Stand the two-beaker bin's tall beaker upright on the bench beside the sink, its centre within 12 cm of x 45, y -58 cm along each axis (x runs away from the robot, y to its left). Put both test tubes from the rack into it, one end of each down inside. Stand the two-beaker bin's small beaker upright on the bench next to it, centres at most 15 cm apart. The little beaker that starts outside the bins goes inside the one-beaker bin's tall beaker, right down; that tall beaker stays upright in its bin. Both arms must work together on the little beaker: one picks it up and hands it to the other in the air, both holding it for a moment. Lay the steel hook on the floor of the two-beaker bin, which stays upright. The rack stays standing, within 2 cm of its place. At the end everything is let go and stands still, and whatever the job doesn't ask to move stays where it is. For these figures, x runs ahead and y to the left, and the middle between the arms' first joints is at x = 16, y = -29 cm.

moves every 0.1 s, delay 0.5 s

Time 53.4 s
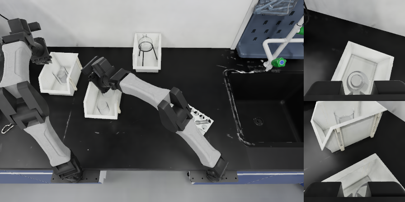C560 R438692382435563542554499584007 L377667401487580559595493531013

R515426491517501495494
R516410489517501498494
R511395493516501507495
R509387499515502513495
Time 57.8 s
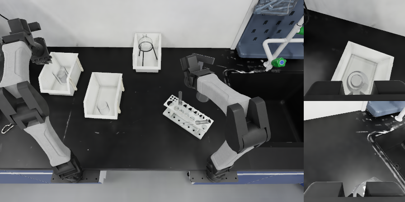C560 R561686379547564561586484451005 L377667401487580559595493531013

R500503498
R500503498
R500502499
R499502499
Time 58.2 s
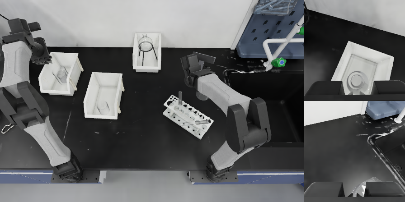C560 R561685380547562563586486450005 L377667401487580559595493531013

R500502499
R500502499
hold
R499502499
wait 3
R499510500495499502495
R499519502490499505495
R500526504491499505495
R499529507492499504495
R496516505497499503495
R495506503499499501495
R495502503
R495502503
R495502503
R495502503
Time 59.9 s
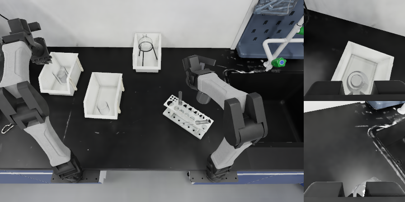C560 R563692379546569557585483451005 L377667401487580559595493531013

R495502503500499501532
R496502503500499501532
R496502503500499501528
R497502503500499501507
R497500503
R497499504
R497498504
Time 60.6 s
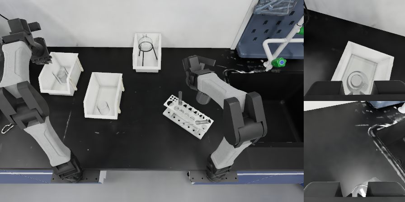C560 R563692379546569556585483451020 L377667401487580559595493531013

R498497503
R499497503
R499497503
R499497502
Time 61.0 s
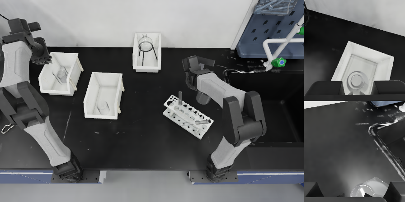C560 R563693379546569556586483451038 L377667401487580559595493531013

R500498501
hold
hold
hold
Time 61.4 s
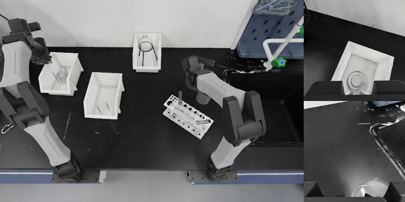C560 R562693379545570556586484452038 L377667401487580559595493531013

R501479495501501500500
R502457490
R497446485500499500500
R493441479498496500500
R485452462494486500505
R479467448490477500505
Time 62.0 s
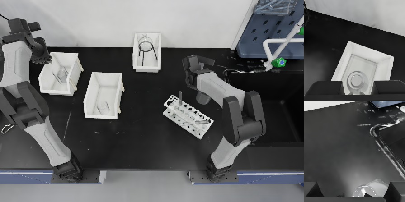C560 R562693380545569557586484451038 L377667401487580559595493531013

R475471437490467500500
R473469434492460501500
R474471433493456501500
R474474434494455500500
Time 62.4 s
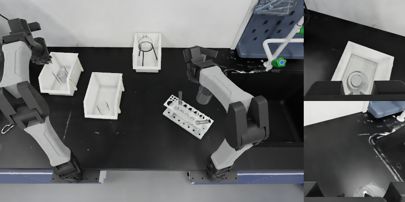C560 R560678381542568560587488453038 L377667401487580559595493531013

R471483443498456500500
R468491449502456501500
R473508455502462500500
R478520460502467499500
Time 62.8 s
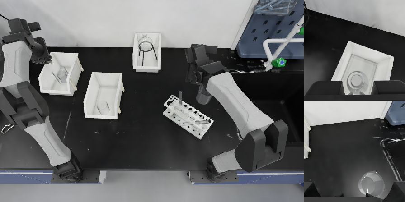C560 R552663369520568570598493480042 L377667401487580559595493531013

R488527470498478497500
R496529478495487495500
R500521487496493496500
R501516490497496496500
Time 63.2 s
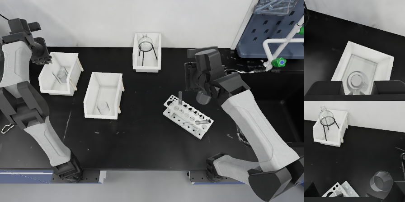C560 R543653357487564576598497519042 L377667401487580559595493531013

R502512491498497497500
R502511492498497497500
R503510492498498497500
R503511492498498497500
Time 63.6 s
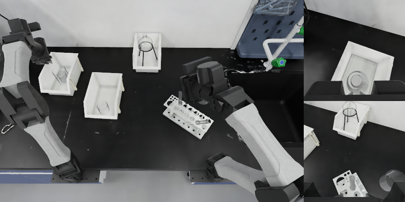C560 R540658350472565571592497538042 L377667401487580559595493531013

R502509493499498498500
R502506494
R501501497
hold
